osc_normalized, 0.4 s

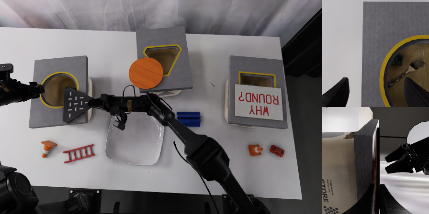R 356 266 168, 0 100 -6, -1 6 100, 5. L 394 483 203, 50 7 -87, 13 -99 0, 65. Camera 148 3 859, 29 2 -96, 4 -100 -1

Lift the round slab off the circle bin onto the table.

[0.074, -0.144, 0.290, -0.068, 0.080, -0.164, 1.00, 0.000, 0.000, 0.000, 0.000, 0.000, 0.000, -0.31]
